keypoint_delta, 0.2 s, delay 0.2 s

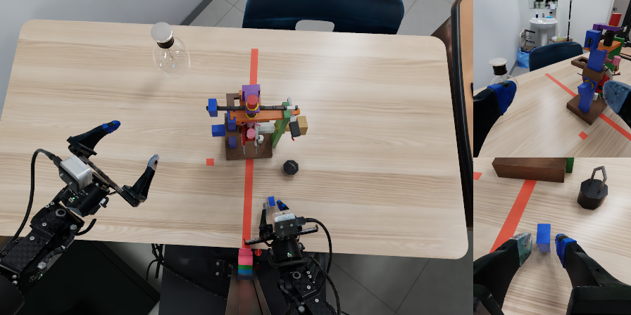R 87 733 47, -17 49 85, 98 2 18, 25. L -181 529 148, 64 -2 76, 76 0 -64, 92. Camera 762, 0 98 22, 100 0 0

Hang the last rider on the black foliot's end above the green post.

R500500500495499500504500501 L514502497501521492514516494
